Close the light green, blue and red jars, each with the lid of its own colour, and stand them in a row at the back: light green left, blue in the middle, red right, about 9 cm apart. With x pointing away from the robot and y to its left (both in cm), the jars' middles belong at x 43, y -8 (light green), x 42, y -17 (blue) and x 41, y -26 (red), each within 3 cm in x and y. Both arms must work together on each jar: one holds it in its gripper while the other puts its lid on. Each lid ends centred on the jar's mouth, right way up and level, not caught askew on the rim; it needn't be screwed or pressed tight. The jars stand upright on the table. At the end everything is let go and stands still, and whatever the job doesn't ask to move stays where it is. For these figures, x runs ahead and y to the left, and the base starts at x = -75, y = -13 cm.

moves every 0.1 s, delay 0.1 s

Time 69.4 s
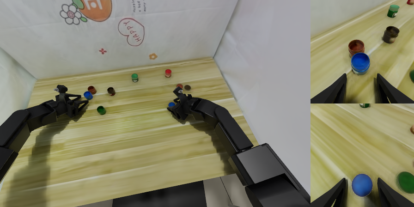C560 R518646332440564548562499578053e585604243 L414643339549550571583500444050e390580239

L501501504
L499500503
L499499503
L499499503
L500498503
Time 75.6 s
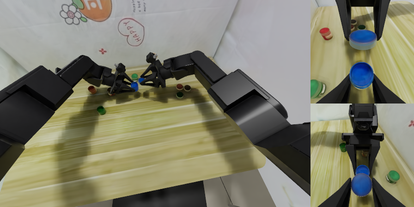C560 R484617346411545499499500600034e572580291 L477630346586551501500500400034e413569288

L503497500
L502499499
hold
hold
hold
hold
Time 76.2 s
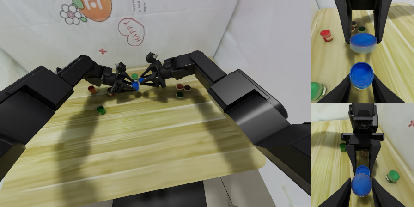C560 R484617346411545499499500600034e571580291 L477630346586551501500500400034e413569288

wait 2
R493504501
R486509501
R487507498
R488506497
R492508500
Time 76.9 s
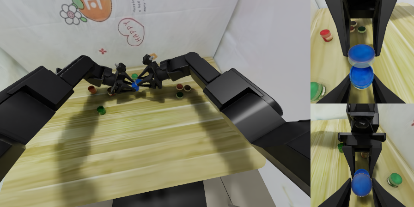C560 R480620346411545499499499600034e568579292 L477630346586551501500500400034e413569288

R494507499
R493505495
R494504495
R494505494
R492504493
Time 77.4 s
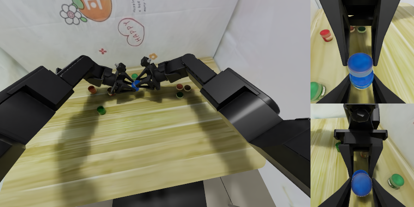C560 R478622346411546500499499600034e566578293 L477630346586551501500500400034e413569288

R491504493
R493503494
R493503496
R493502498
R494502497
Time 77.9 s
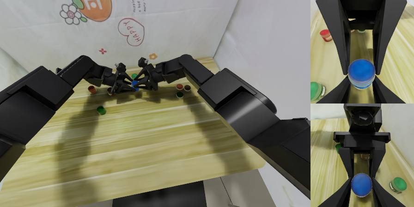C560 R476623346411546500500499600034e565578293 L477630346586551500500500400034e413569288

R495499497 L500498501
R495498497 L500497501
R495498497 L500497501
R495498497 L500497501
R495498497 L500498501
R495498497 L500498501
R495498497 L500498501
R496498498 L500498500
R497498498 L501498500
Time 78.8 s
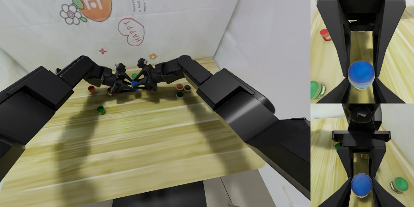C560 R475624346411546500500499600034e564579293 L477630346586551501501500400034e413569288

R497498498 L502498501
R498498498 L502498501
R498499498 L502499500
R498499498 L502499499
R499499499 L502499500
L502498500
R499498499 L502499500
L502499500
L502498500
R499498500 L502499499
R499498500 L502499500
R499498500 L502498500
L502499500
R499500500500500494490
R499501500500500487490 L502499500
R501499503500500487490 L502497500
R503499504500500487490 L502496501
R503499503500501492521 L502496501
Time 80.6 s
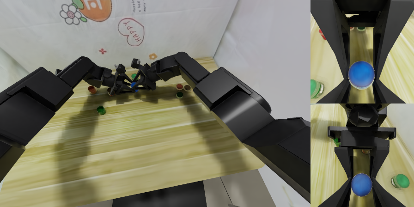C560 R475625345423564499498499600034e561578294 L477631345586551501501499400034e413569287

R503498503500502499521 L502495501
R504498503500502501515 L501497501
R505500503 L501497500
R505500503 L501497500
R505500503 L501497500
